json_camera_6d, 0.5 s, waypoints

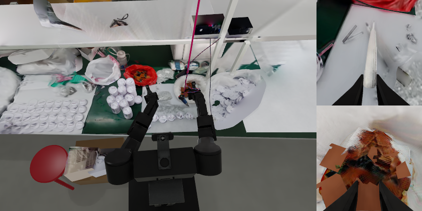R 272 -105 1560, -14 -26 96, 98 -19 9, 31. L -60 -64 1555, -8 -7 99, 94 -34 5, 19. Camera 1351, -1 -48 -88
{"right": {"position": [0.272, -0.105, 1.560], "rotation": [-0.156, -0.949, -0.276, 0.978, -0.187, 0.089], "gripper": 0.031}, "left": {"position": [-0.060, -0.064, 1.555], "rotation": [-0.338, -0.936, -0.097, 0.938, -0.344, 0.050], "gripper": 0.019}}

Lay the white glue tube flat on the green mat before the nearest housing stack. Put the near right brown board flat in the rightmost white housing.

{"right": {"position": [0.275, -0.108, 1.538], "rotation": [-0.129, -0.945, -0.302, 0.977, -0.173, 0.125], "gripper": 0.026}, "left": {"position": [-0.075, -0.067, 1.510], "rotation": [-0.340, -0.934, -0.111, 0.936, -0.347, 0.060], "gripper": 0.000}}
